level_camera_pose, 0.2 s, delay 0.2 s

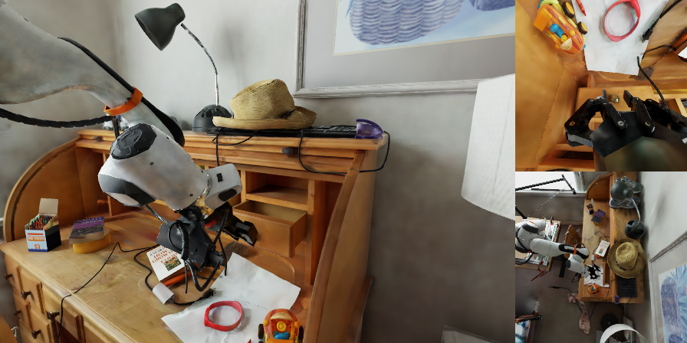R -29 271 553, 44 71 55, -79 1 62, 45. Camera 464, 0 20 98, 100 0 0
R493568388544571555421501562045

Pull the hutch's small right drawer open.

R493568390543571556421499561040
